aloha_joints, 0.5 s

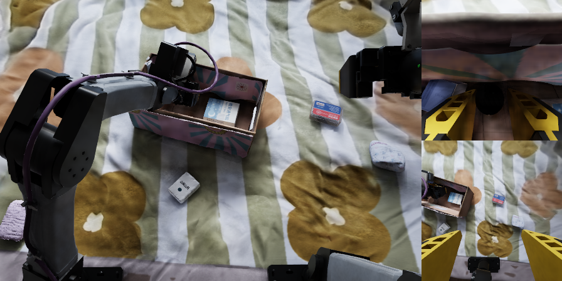R joints -12 78 98 -82 -5 -12, 281 -294 345, 48 -1 -88, 2 -100 2, 93. L joints -24 123 78 -6 -2 -6, 485 37 44, 58 -23 -78, -31 -95 5, 44. Camera -6 -9 704, 45 -4 -89, -1 -100 3
[-0.426, 2.154, 1.364, -0.104, -0.038, -0.113, 0.47, -0.214, 1.355, 1.717, -1.439, -0.089, -0.209, 1.00]

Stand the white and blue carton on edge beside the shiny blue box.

[-0.428, 2.039, 1.438, -0.331, -0.042, -0.111, 0.46, -0.214, 1.355, 1.717, -1.439, -0.089, -0.209, 1.00]
